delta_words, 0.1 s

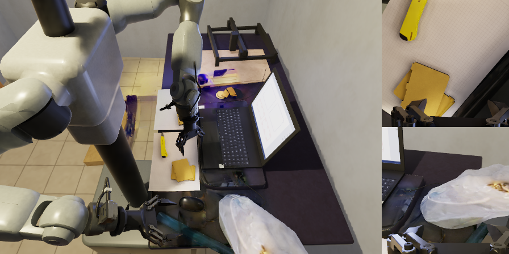R -38 699 209, 80 56 19, 24 -1 -97, 89. L 5 827 532, 6 97 -24, 80 9 59, 89. Camera 901, 0 78 63, 100 0 0

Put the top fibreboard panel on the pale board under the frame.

L left 22 down 10 near 35 tipaway 2 cw 10 tipright 2
